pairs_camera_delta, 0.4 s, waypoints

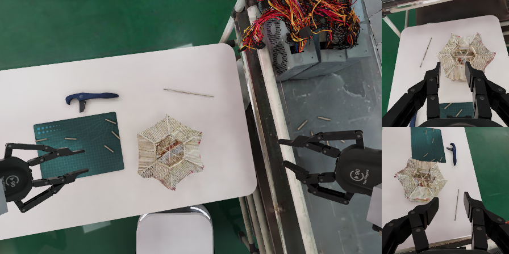R 175 48 417, -79 -15 59, -1 -96 -26, 37. L -221 69 457, 71 -16 68, 12 99 11, 35. Camera 865, 7 -7 -100

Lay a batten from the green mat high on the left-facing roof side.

R: position x=+87 y=-32 z=+76 rotation rx=+6.1 ry=+24.2 rz=-10.5 grip=-3 | L: position x=-106 y=-15 z=+117 rotation rx=-1.6 ry=-23.9 rz=+2.3 grip=-1
